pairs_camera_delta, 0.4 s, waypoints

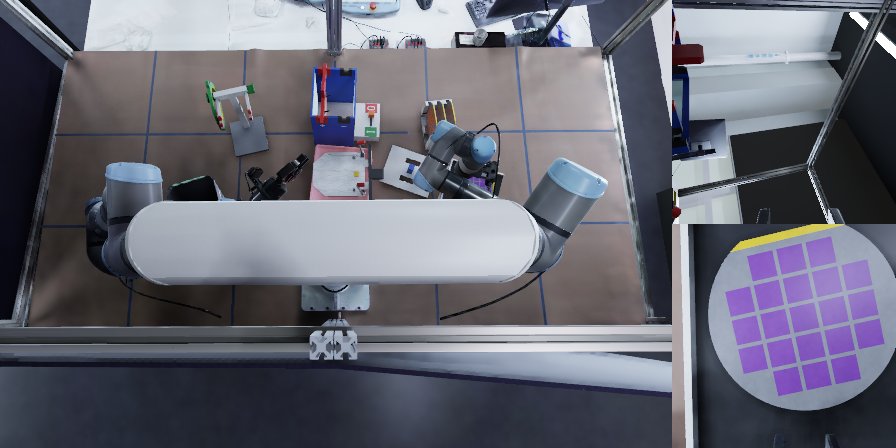R 450 -165 1540, 0 21 98, -31 93 -20, 31. L -106 -214 1339, 71 -68 -16, -15 7 -99, 42. Camera 1607, -1 -21 -98

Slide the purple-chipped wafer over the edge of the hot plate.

R: position x=+1 y=+4 z=+16 rotation rx=+0.0 ry=+0.1 rz=+0.0 grip=-1 | L: position x=+0 y=+0 z=+0 rotation rx=+0.0 ry=-0.1 rz=+0.0 grip=+1
